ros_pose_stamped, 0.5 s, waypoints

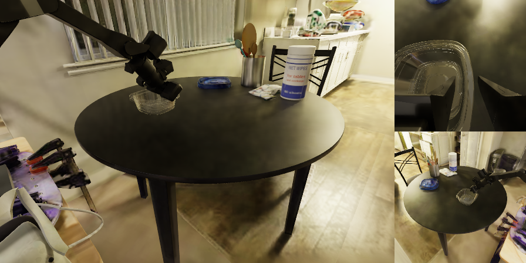R 565 18 71, 64 18 -75, 7 -98 -17, 34. Camera 120 -576 295, 63 62 -46, 69 -72 -3
pose: {position: {x: 0.5653, y: 0.0184, z: 0.0712}, orientation: {x: -0.936, y: -0.002, z: -0.341, w: 0.093}}
gripper: {position: 0.0342}

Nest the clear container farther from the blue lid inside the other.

pose: {position: {x: 0.5537, y: 0.0117, z: 0.1159}, orientation: {x: -0.935, y: -0.001, z: -0.343, w: 0.092}}
gripper: {position: 0.0600}
